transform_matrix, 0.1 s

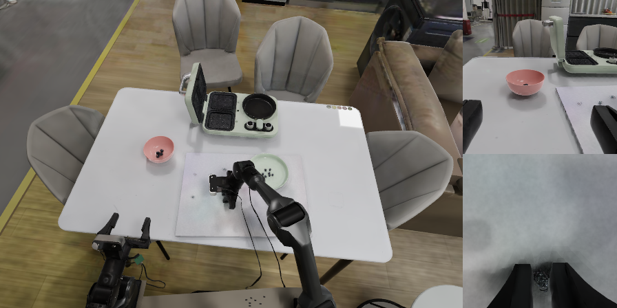R 374 10 21, -6 27 -96, 99 16 -1, 12. L 183 288 193, 100 -3 -7, -3 -100 -2, 84. Camera -99 -29 1029, 56 3 -83, 9 -100 3
right matrix: -0.146 0.988 -0.055 0.374 0.950 0.155 0.272 0.010 0.277 -0.013 -0.961 0.021; gripper: 0.012
left matrix: 0.071 -0.029 0.997 0.183 -0.022 -0.999 -0.028 0.288 0.997 -0.020 -0.072 0.193; gripper: 0.084

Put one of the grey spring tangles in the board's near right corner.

right matrix: -0.150 0.987 -0.048 0.375 0.950 0.158 0.271 0.011 0.275 -0.005 -0.961 0.026; gripper: 0.008
